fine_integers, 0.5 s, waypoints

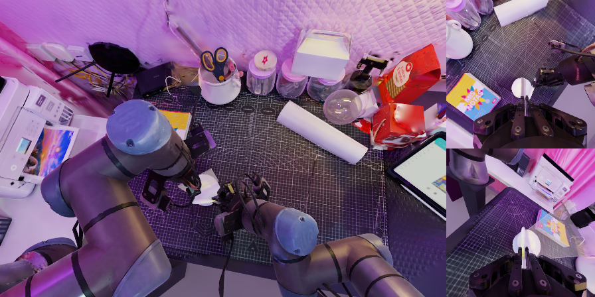R 341 73 108, 20 62 -76, 86 26 44, 10. L 374 130 221, -3 -4 -100, -81 -58 5, 5. Camera 271 -21 809, 31 14 -94, 15 -98 -9
34134,7250,10793,-15104,-23448,-9951,1002,37425,12975,22134,27530,-14116,-107,481

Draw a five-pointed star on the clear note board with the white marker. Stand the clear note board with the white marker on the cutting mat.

35495,8604,7127,-14111,-23683,-9502,44,37382,12944,19818,26824,-15465,-106,22
